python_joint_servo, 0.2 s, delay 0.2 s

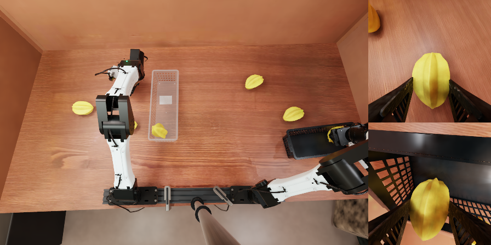R joints -60 116 86 -44 -8 111, 240 -623 65, 26 -16 -95, -15 97 -20, 67. L joints -2 139 111 -52 -32 -70, 501 323 38, 16 53 -83, 95 -32 -2, 62. Camera 30 25 896, 31 1 -95, -1 -100 -2
right.servo_j([-1.040, 2.030, 1.496, -0.762, -0.139, 1.931])
right.gripper.move(0.067)
left.servo_j([-0.041, 2.427, 1.934, -0.915, -0.560, -1.225])
left.gripper.move(0.062)

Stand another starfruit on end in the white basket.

right.servo_j([-1.040, 1.985, 1.465, -0.752, -0.140, 1.936])
right.gripper.move(0.080)
left.servo_j([0.085, 2.365, 1.881, -0.859, -0.532, -1.086])
left.gripper.move(0.054)
